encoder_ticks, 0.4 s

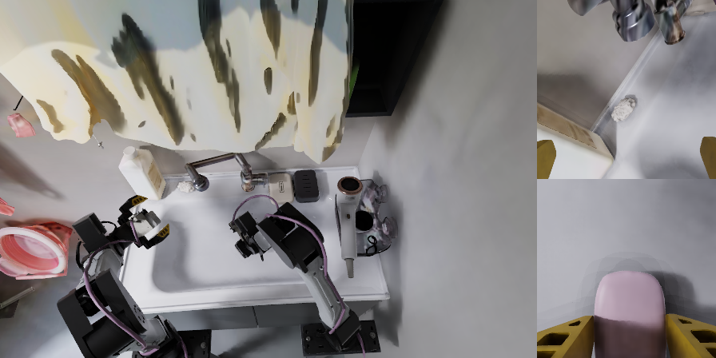R joints 37 131 58 9 -1 -3, 336 25 -106, 33 26 -91, 64 -77 1, 44. L joints 34 84 38 1 62 76, 341 284 150, 77 -55 -34, -63 -56 -53, 94. Camera -92 -38 985, 54 -2 -84, -5 -100 -1
2470,3544,2705,2149,2040,2019,44,2435,3005,2480,2054,2750,2916,94

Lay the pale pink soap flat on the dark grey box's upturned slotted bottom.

2360,3296,2695,1951,2075,2104,39,2435,3005,2480,2054,2750,2916,94
